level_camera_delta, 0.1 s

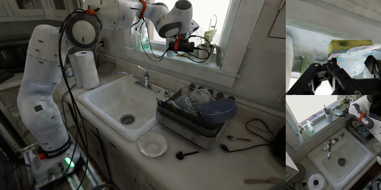R 252 267 917, 23 78 59, -94 2 34, 53. Camera 589, 0 55 84, 100 1 0

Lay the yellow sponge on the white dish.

R488496484498498503459
